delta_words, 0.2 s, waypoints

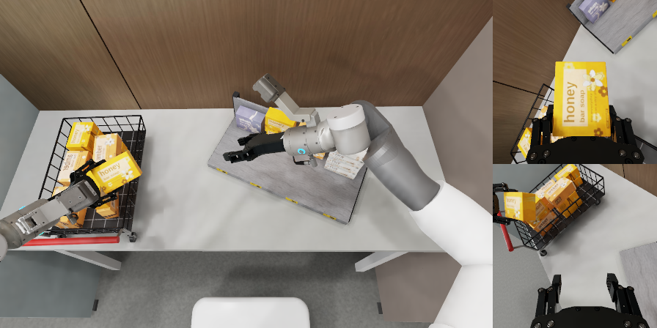R -43 594 343, -80 56 20, 47 38 80, 58. L -335 618 289, 44 51 74, 43 61 -67, 62. Camera 879, -3 89 45, 100 3 0

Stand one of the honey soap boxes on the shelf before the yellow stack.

R left 16 up 4 away 2 tipnear 2 ccw 8 tipleft 3 close 1 L right 47 up 1 away 10 tipaway 5 cw 14 tipleft 7 close 41
